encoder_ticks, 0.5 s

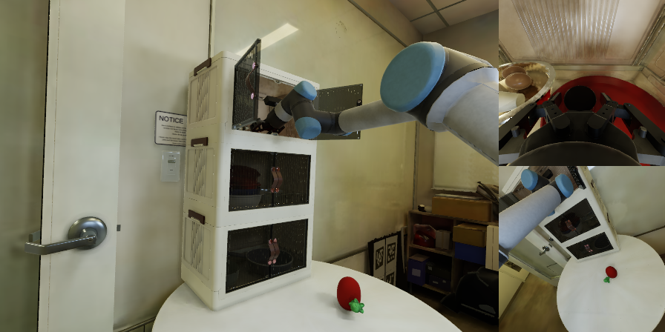R joints -193 -42 43 -152 -76 -8, 986 -29 588, 87 5 -49, 5 -100 0, 81. Camera 148 578 471, 83 -56 -1, -56 -83 4
-148,1573,2542,321,1184,1959,81

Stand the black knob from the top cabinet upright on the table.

-145,1598,2503,342,1181,1961,81
